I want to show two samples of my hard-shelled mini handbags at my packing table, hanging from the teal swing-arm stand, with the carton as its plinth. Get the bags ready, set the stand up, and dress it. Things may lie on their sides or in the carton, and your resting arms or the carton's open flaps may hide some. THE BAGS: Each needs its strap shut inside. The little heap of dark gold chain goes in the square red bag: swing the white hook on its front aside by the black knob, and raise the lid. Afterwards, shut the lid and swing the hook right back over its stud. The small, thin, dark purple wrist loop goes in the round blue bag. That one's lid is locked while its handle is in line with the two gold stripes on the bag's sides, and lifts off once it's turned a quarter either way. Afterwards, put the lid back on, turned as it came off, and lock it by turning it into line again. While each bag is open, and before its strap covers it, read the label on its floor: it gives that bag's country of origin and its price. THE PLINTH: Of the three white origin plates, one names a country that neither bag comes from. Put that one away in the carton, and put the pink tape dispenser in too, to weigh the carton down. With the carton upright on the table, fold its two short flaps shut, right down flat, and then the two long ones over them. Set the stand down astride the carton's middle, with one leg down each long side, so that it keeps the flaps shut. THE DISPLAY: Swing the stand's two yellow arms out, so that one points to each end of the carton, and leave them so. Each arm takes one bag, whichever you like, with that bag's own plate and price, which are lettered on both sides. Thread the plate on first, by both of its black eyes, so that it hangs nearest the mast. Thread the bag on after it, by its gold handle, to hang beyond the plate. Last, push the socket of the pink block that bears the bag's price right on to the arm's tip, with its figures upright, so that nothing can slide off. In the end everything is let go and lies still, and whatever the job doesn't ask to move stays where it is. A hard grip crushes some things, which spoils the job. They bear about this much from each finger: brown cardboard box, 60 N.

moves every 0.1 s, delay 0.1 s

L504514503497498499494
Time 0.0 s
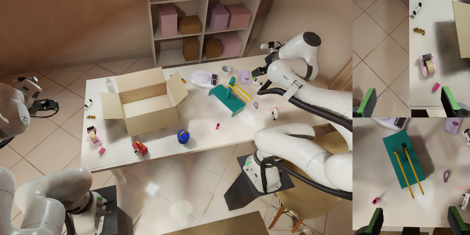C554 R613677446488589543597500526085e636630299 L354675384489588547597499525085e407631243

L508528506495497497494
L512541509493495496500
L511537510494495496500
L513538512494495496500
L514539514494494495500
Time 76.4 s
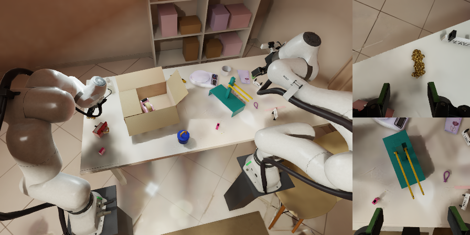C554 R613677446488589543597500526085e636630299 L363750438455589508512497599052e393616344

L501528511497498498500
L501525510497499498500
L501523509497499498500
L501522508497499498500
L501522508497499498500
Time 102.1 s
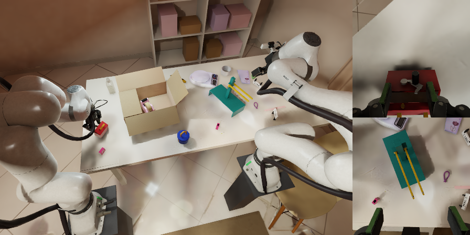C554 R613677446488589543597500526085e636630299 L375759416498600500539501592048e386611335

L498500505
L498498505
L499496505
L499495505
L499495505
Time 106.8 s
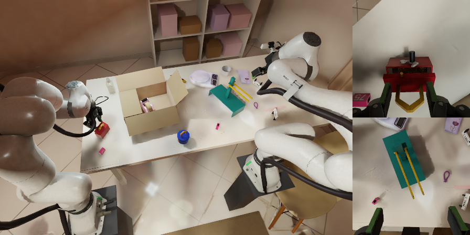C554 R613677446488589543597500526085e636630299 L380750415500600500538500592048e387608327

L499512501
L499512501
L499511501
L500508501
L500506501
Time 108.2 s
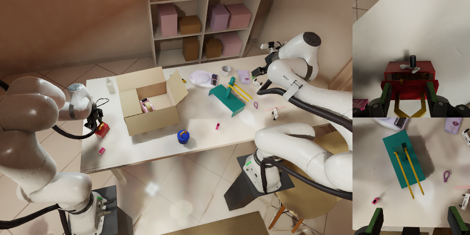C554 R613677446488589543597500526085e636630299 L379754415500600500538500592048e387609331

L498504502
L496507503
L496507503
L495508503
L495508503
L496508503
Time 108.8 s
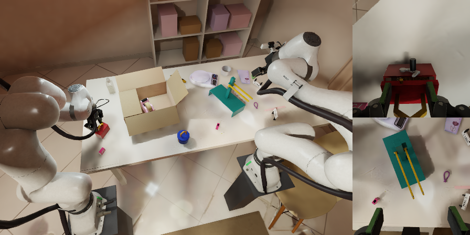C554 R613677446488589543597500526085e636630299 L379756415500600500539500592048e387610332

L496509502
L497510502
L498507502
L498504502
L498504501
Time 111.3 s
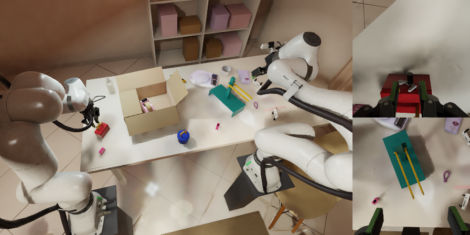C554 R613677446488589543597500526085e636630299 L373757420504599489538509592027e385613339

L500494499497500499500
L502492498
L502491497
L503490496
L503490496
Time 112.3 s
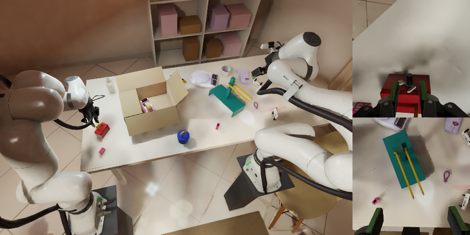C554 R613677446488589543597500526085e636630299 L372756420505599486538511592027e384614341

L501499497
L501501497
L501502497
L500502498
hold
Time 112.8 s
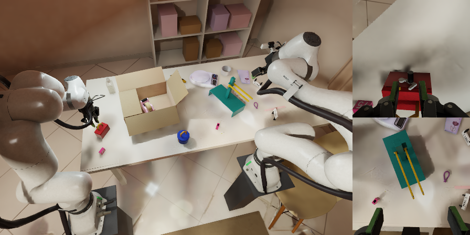C554 R613677446488589543597500526085e636630299 L373756420506599486539511592027e384613340

hold
L499500502
L499500502
L499500502
L499500502
L499501502
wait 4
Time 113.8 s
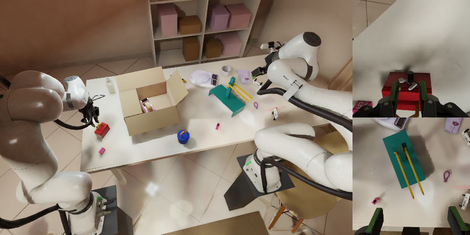C554 R613677446488589543597500526085e636630299 L373755420505599486539511592027e384613340

hold
L500509499501499499500
L500515499502500499500
L500519499503500498500
L501518499503500498500
L501517500
L501515501
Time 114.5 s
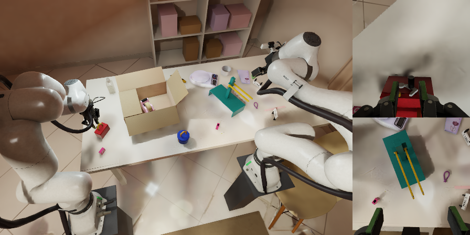C554 R613677446488589543597500526085e636630299 L372759419505599489537508592027e384614341

L501514502
L502514503
L502514503
L502515502
L502512503
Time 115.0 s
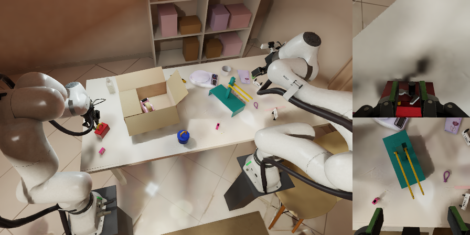C554 R613677446488589543597500526085e636630299 L372763419505599490537508593027e384615343

L503509503500502497500
L503506503500502497500
L503504504
L503504504
L502504504
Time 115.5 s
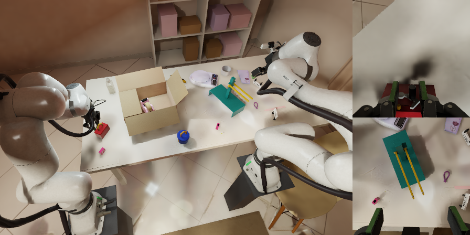C554 R613677446488589543597500526085e636630299 L372764418505599490537507593027e384616344

L502504504
L500503504
L500502503
L500501502
hold
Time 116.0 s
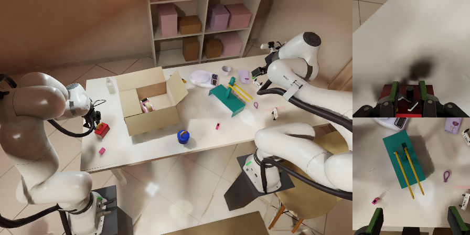C554 R613677446488589543597500526085e636630299 L373766419507599490539506592027e384616345

hold
hold
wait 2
L500499499499499501472
L500499499499499501472
L500499499499499501476
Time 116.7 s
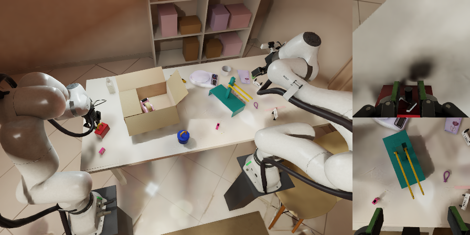C554 R613677446488589543597500526085e636630299 L373766419507599490539506592019e384617345

L500499499499499501486
L500499499499499501489
L500499499499499501489
L500499499499499500489
hold
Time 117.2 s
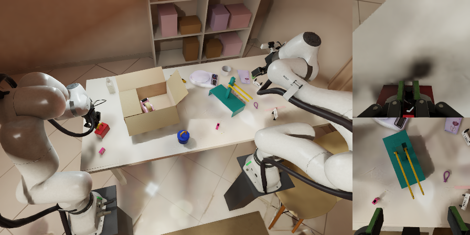C554 R613677446488589543597500526085e636630299 L373766419507599490538506592010e384617345

hold
hold
hold
hold
hold
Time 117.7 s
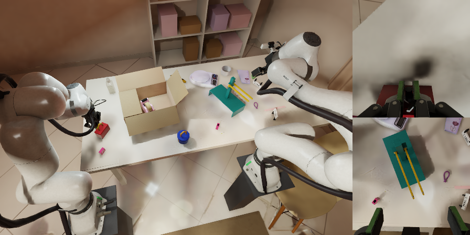C554 R613677446488589543597500526085e636630299 L373765419508599489538507592010e383617345

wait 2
L499498500508501498490
L500497500515501495490
L500495499521501492490
L500493495525501490490
L498492491526501490490
L496492489526501491490
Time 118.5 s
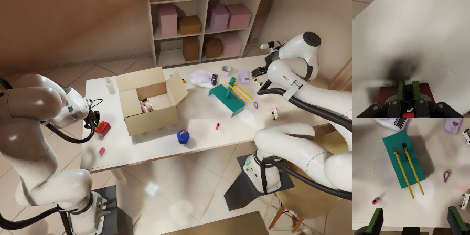C554 R613677446488589543597500526085e636630299 L374765422517598508536487592010e381615343

L494493488523502494490
L493493489519502497490
L492493491519502498490
L492493492521501497490
L492493492523501496490
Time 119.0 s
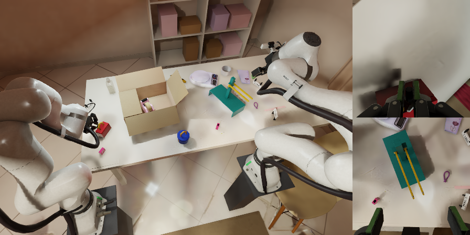C554 R613677446488589543597500526085e636630299 L375764421528590533533458585010e375614339

L493493493525501494490
L494493495526501493490
L494493494526501493490
L494494492525500493490
L494496490525499493490
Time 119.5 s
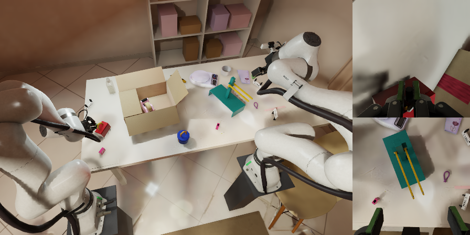C554 R613677446488589543597500526085e636630299 L374761421538572558527431568010e369614336

L494498490524499493490
L495501491517499496490
L496503492510498499490
L498504494504498501490
L500502495
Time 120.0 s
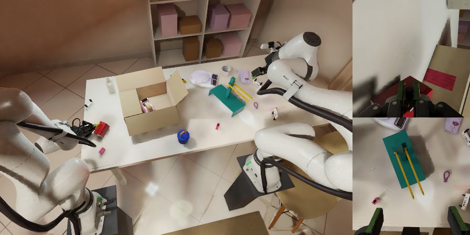C554 R613677446488589543597500526085e636630299 L372760419544553573520416550010e361616335

L500501495
L500502495
L500501495
L500501496
L500501496
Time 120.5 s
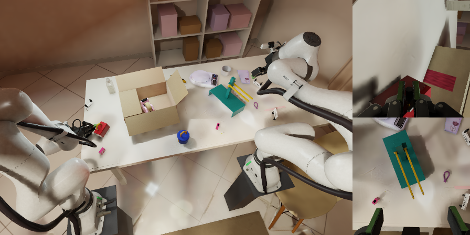C554 R613677446488589543597500526085e636630299 L372760419542552574520415549010e361616336

L501501496
L501501496
L500501496
L500501497
L500501498
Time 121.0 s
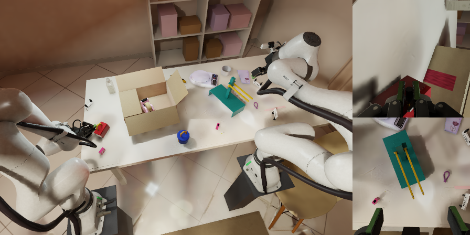C554 R613677446488589543597500526085e636630299 L372760418542552574520415549010e361616335

hold
hold
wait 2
L499501500500500500518
L499501500500500500518
L499501500500500500517
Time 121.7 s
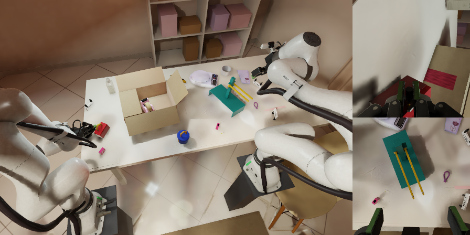C554 R613677446488589543597500526085e636630299 L372760418542553574520415549015e361616335

L499499502500500500508
L499499503
L499499503
L499499503
L499499503
L499499503
L500499503
hold
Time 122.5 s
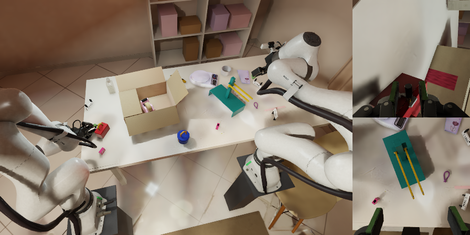C554 R613677446488589543597500526085e636630299 L372760418542553574521415549028e361616335

hold
hold
L495491498496502502500
L489482497491504505500
L486480503485507509505
L485478511481508512505
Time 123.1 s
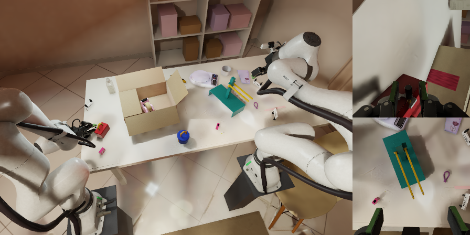C554 R613677446488589543597500526085e636630299 L370760418542557570524418552028e363615334

L488479517479509513506
L490483521477510513500
L490487521477510512500
L487490520477509512500
L486493519477509511505
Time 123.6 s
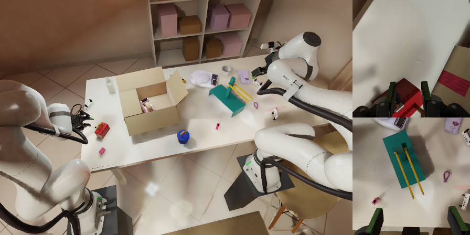C554 R613677446488589543597500526085e636630299 L365753424539580546546440566035e372611332

L485495518476509510505
L485496517476509509506
L486499516475510508500
L488501514474510507505
L488502513474511508500
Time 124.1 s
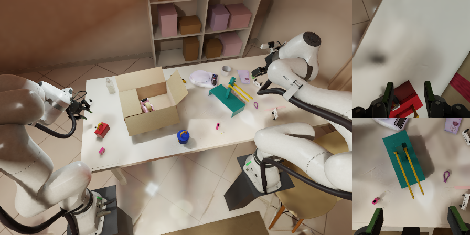C554 R613677446488589543597500526085e636630299 L361747432530594517563467570043e373612335

L492502511474511509506
L495502509474512510500
L507501500476513512509
L517500492479514515505
L525501482486511515509
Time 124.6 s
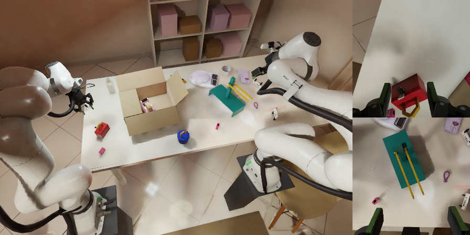C554 R613677446488589543597500526085e636630299 L363743436518598487577494563053e373617343

L530501474492508514505
L530500467497505514500
L519499465498503511500
L518498462503502511500
L519498461506502510500
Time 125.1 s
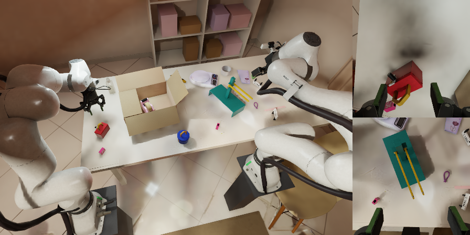C554 R613677446488589543597500526085e636630299 L378742432502598480584509554060e381615342

L524500457508502511500
L520500461506501509500
R488508495499499499500 L522500460507501510507
R476515490497499498500 L522499461509501510507
R465522485496498498500 L526500459510501511505
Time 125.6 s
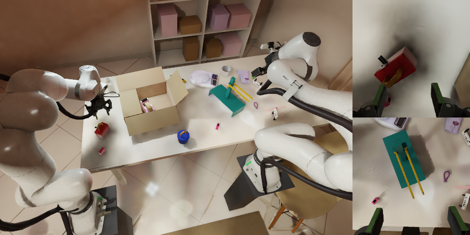C554 R613678445488590543596500526085e637630299 L389741424492599490584512553064e387609331

R466520486496498499500 L520500463508501509500
R464520485496498500500 L521499463508501509500
R463521484496498500500 L521498464509501509500
R459523482495499499500 L525498463511501510500
R465520485496499500500 L520499467509500508500
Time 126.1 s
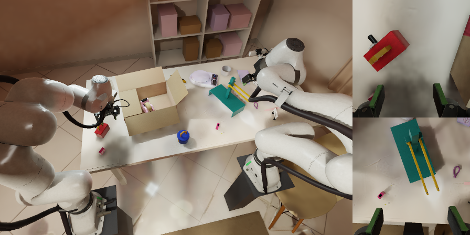C554 R601685441490592538596498529085e637630299 L401740414483598502584514552067e392606320

R464521485496499499493 L521498467509500509505
R463522485496499500493 L521497467510500509505
R459524484495499499495 L525497466511501510505
R465521488496499500500 L520498471509501508500
R464521489496499500500 L521497470509501509500
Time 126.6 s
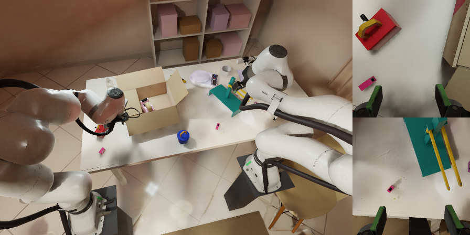C554 R589693434492594533595497532078e639628301 L414740404474596513584516551072e397604310

R462523488496499500500 L521497471510501509500
R458525486495498500500 L525497469511501510500
R464521488496499500500 L518497474509500509500
R463522488496499500500 L518496474510500510514
R461523488496499500500 L519495475511500511514
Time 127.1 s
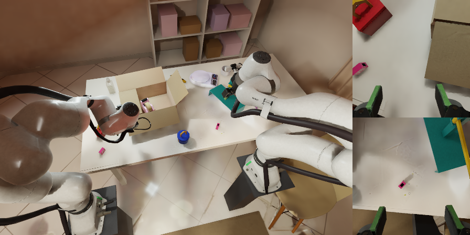C554 R577700429493596528594496535079e639624306 L426739395467591525585517551073e400604302

R457525486495499499500 L523495473512500511511
R463520488496499500500 L518496477510500510500
R462520488495499500494 L520496480510501509500
R459520488495499500494 L523496483511501509500
R455522486494499500495 L529496483513501510500
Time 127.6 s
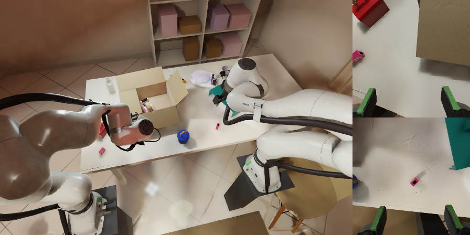C554 R566708424495597524593496538075e637618314 L437739385460584536584519550085e403605298

R461519488495499500500 L526497486510501508500
R460520487495499500491 L532501487510501507500
R458521487494499500491 L535504488510502506500
R454523485494499500492 L540507488511502506500
R460519487495499500500 L535508490508501504500
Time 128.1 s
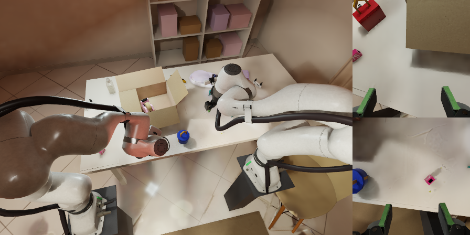C554 R554716419496598519591496541063e631612323 L448738379454573550585519549085e406606302

R459521486494499500500 L538511491508501503500
R458522486494499500500 L540514494509502503500
R454524484494499500500 L544515494511503503500
R460520486495500500500 L538516494508502502500
R459521486494500500500 L539519496508502502500
